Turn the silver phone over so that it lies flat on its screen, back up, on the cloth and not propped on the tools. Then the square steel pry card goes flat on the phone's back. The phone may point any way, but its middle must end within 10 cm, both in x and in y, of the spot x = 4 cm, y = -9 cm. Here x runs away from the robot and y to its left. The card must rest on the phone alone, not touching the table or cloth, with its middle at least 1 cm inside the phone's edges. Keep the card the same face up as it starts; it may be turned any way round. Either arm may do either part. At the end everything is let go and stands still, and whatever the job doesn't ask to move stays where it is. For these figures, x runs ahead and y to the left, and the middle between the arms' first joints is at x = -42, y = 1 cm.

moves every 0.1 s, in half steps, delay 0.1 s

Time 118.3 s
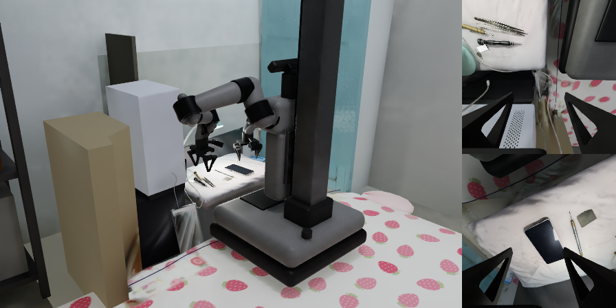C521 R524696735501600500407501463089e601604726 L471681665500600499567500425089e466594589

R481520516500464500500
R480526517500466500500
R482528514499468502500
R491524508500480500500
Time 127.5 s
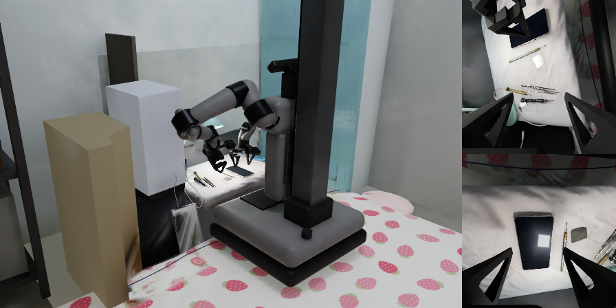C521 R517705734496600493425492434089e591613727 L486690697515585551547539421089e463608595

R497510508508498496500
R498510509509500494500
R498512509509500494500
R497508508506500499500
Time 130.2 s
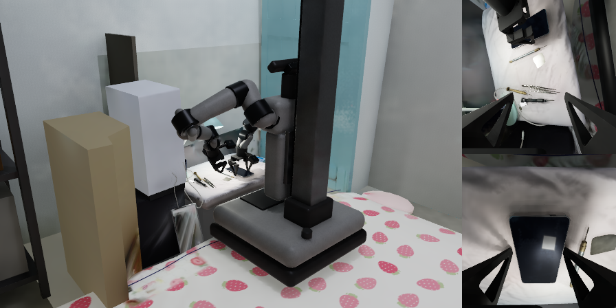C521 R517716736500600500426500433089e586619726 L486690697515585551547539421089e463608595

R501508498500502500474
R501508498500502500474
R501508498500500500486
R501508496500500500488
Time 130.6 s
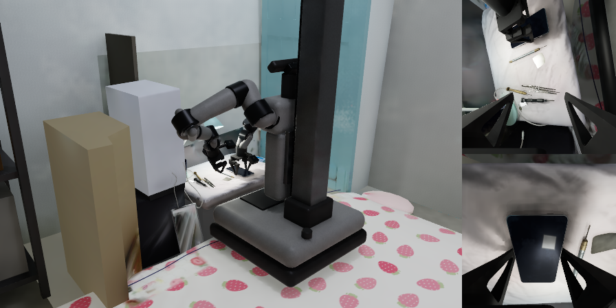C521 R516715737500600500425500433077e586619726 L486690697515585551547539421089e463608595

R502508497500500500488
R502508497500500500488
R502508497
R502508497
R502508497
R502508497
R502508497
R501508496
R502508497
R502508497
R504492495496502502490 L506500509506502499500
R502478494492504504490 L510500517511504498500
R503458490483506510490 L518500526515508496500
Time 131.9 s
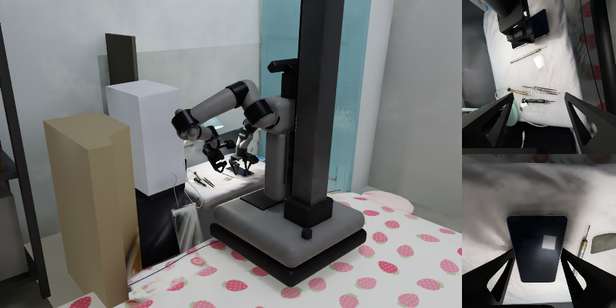C521 R516715736499600499425499434077e587618726 L487690698515584553547541422089e463609596

R503446490478506516490 L523500529517510497500
R502444494476508519490 L521496533520508497500
R504454495473510520490 L523494532520508497500
R508466486470510520490 L521496528520508497500
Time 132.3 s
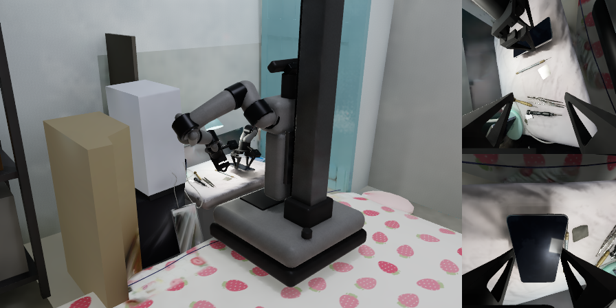C521 R517707734488598484423480439077e593615727 L491690703520576561543549424089e463613597

R507468483469510522490 L524494528520510497500
R510472480467508521490 L523494527518510496500
R509470482467508521490 L523492527520508497500
R507468483469510522490 L524490525520508497500
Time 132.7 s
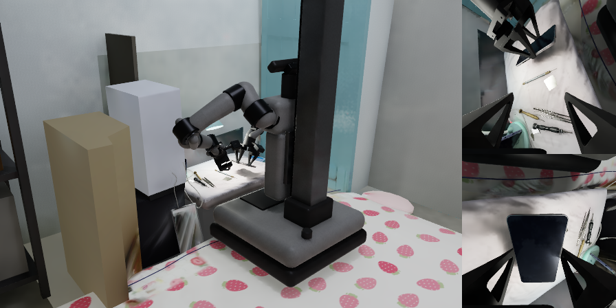C521 R518701731472589465425457450077e598614727 L496689708526567569539559429089e463617598

R511470486469510522490 L526492522518508496500
R509470484467510521490 L523490522520508497500
R507470483467510521490 L523490522520510497500
R506468485469510522490 L523490519520510497500
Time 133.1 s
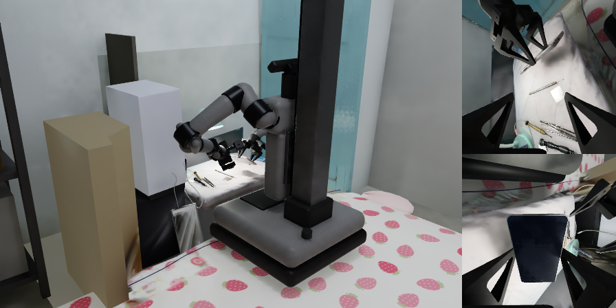C521 R520695728456575450430437467077e603616726 L501688713532556576536567435089e464622600

R508470486467510521490 L523486519520508497500
R508468486467510521490 L525486516520508497500
R508468486469510522490 L524486515520508497500
R509466484469510522490 L522488514518508496500
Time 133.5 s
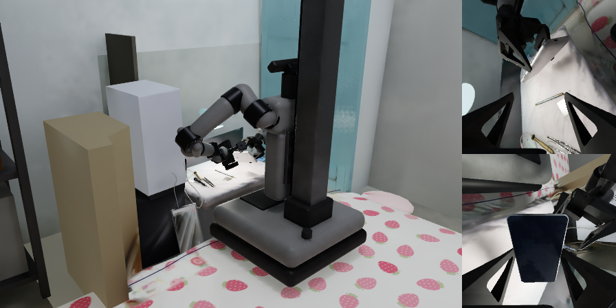C521 R521689725443555439439422486077e606620725 L507685716539545581533575443089e465626602

R509468484467510521490 L523486512518508496500
R507466483467508521490 L524484511520510497500
R506466485468508523490 L524486511521510495500
R503476492481506513490e519532487 L511492508512504497500
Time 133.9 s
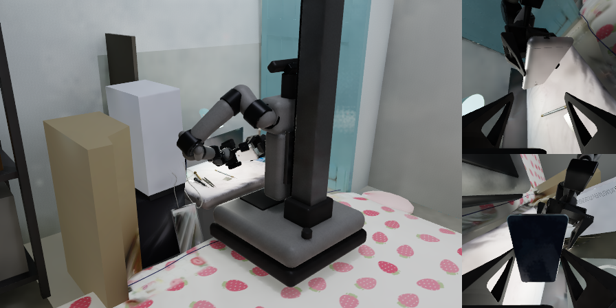C521 R523683723432532434451413508077e609624723 L512683718545533583531581451089e466630603

R506482489483504510490e521534485 L511492506510504497500
R506478485479504515490 L512488504513504499500
R507478488478506516490 L514490505513504499500
R503486492487502508490 L510494503507504498500
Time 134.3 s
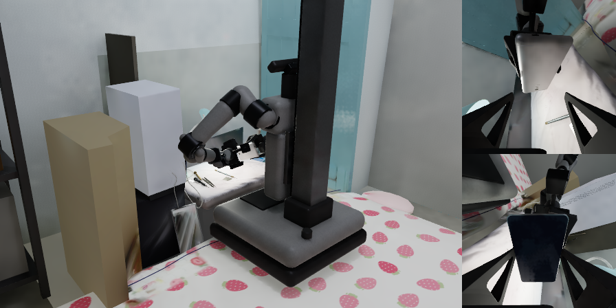C521 R524680721427518434459411521077e612630721 L514681719548525584531585457089e467633604

R501482496490502507490 L506494502506502499500e509522492
R500478497488502509490e512526487 L503492502507502500500e510524490
R502478497487504511490e515532483 L514494498505504496500
R507490488487502508490 L516496499505506496500
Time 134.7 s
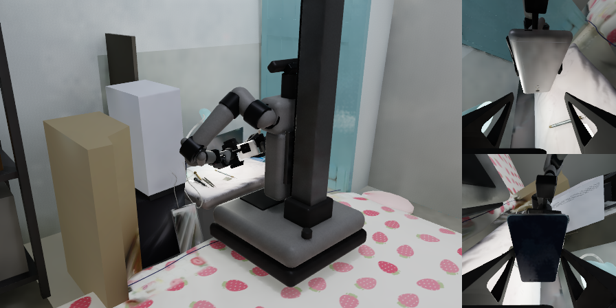C521 R524677722424510435464411527077e614634719 L515680720549521585531587461089e468636604

R506490485486500509490 L510494500506504499500
R502480494487502511490 L505492504507502500500
R497482500492502507490 L502496501e508516493
R499486502e504510495 Le506516492
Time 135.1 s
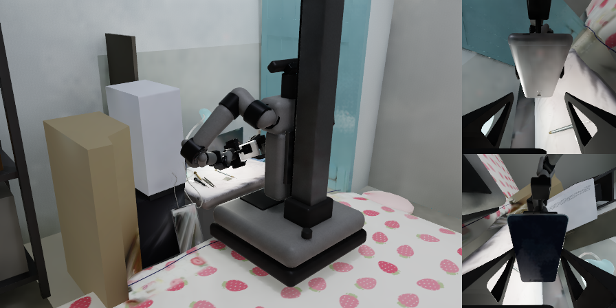C521 R525677719424503436468412534077e615637717 L517680719552517584530588463089e469638604

R500490500e504510495
R500492497 L507496498
R499492494 L506496499
R498490496 L504498501
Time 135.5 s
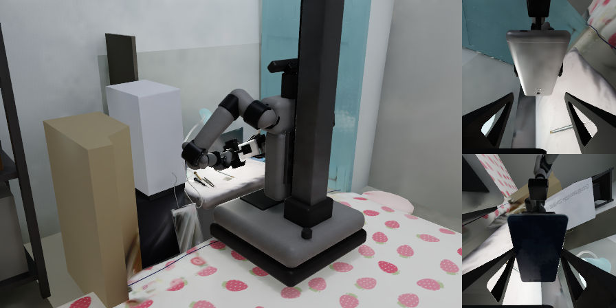C521 R525677720423503436468412535077e616638717 L517680720551516584531588464089e470640603

R498492499
R498494499
hold
hold
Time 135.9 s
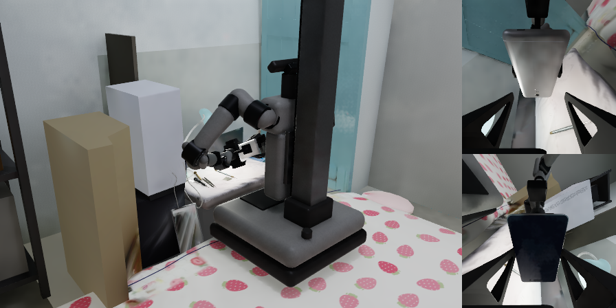C521 R525676719423501436469412535077e615638717 L517680720552517584531588463089e470640603

hold
hold
L505496506
L511494513
L516494519
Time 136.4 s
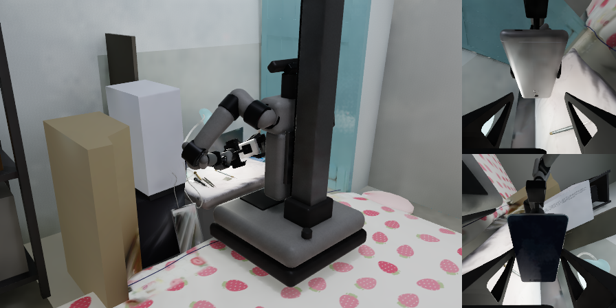C521 R525676719423501436469412535077e615638717 L518680720552517584530588463089e470640604

L515496521
L510500517e512522507
L504504511e512520501
L501504508
